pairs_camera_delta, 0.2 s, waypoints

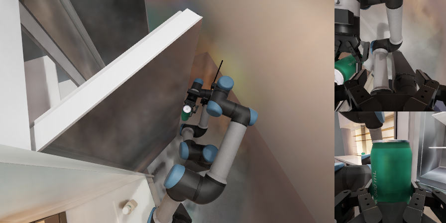R 132 15 1147, -39 85 -35, -92 -36 15, 59. L 277 -26 1029, 0 39 92, 95 28 -11, 85. Camera 1546, 0 -38 -92

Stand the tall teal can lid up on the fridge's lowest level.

R: position x=-110 y=+11 z=+7 rotation rx=-0.3 ry=+1.3 rz=+3.7 grip=-40 | L: position x=+0 y=+0 z=+0 rotation rx=+0.0 ry=-0.1 rz=+0.0 grip=+1
